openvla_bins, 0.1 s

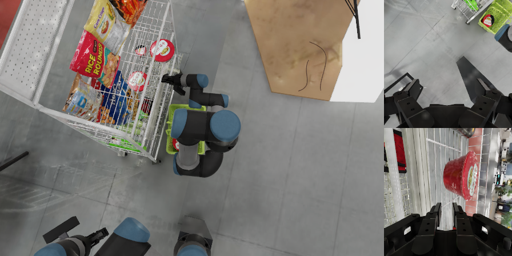R -176 -292 1835, -84 -10 54, -49 -30 -82, 19. L -318 359 947, 0 21 98, 84 -53 11, 85. Camera 1297, 0 -21 -98

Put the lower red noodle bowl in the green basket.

125 131 129 128 128 128 56 128 128 128 128 128 128 255
